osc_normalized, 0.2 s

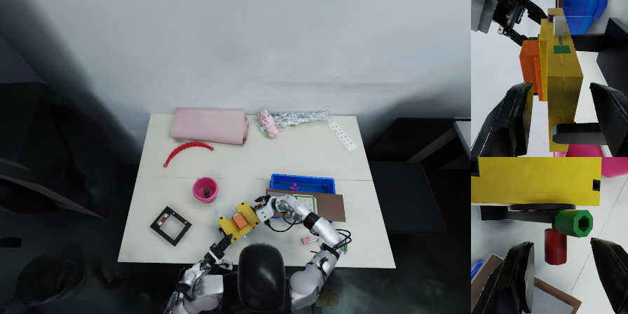R 321 -30 123, 17 56 -81, 69 52 51, 47. L 188 89 102, 73 -68 0, 0 0 -100, 47. Camera 15 51 1146, 47 3 -88, 4 -100 -1

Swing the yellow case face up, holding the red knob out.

[-0.001, 0.003, -0.001, 0.010, 0.009, -0.002, -0.16, -0.003, 0.001, -0.005, -0.004, 0.002, -0.002, -0.14]
